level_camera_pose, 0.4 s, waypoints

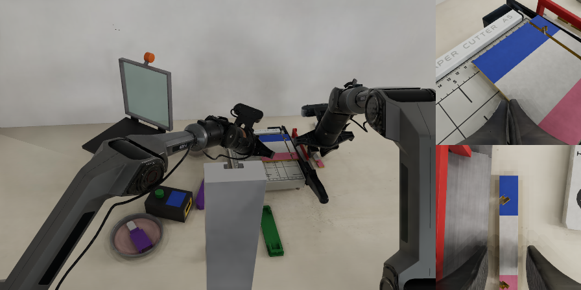R 283 619 751, -6 95 30, 99 1 16, 30. L 103 587 737, 45 67 59, 80 0 -61, 0. Camera 603, 0 62 79, 100 0 0
R571655438494595530599501516030 L526647434545567559580500439000

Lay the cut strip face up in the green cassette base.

R571656438495595531599501516029
